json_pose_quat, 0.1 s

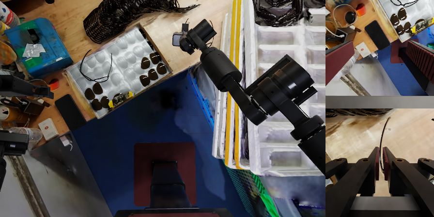R 679 -85 99, 49 -7 -87, -9 -100 3, 6. L 372 453 308, 0 -3 -100, -3 -100 3, 86. Camera 225 29 1141, 11 -1 -99, -2 -100 1
{"right": {"position": [0.679, -0.085, 0.099], "rotation": [0.024, 0.966, -0.039, 0.254], "gripper": 0.006}, "left": {"position": [0.372, 0.453, 0.308], "rotation": [0.016, 1.000, -0.015, 0.002], "gripper": 0.086}}

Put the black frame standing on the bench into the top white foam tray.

{"right": {"position": [0.681, -0.081, 0.163], "rotation": [0.035, 0.965, -0.044, 0.258], "gripper": 0.000}, "left": {"position": [0.372, 0.453, 0.307], "rotation": [0.015, 1.000, -0.016, 0.002]}}
